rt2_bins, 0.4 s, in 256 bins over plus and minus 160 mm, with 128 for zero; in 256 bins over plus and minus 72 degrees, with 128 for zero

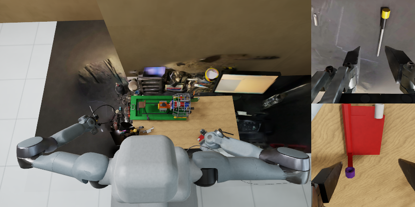R 188 -394 217, 22 -16 -96, 66 75 2, 79. L 366 476 126, 38 17 -91, -48 88 -3, 34. Camera 60 -28 1460, 29 0 -96, -3 -100 -1

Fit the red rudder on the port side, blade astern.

0 122 127 116 127 130 121 53 126 146 80 132 125 125 166
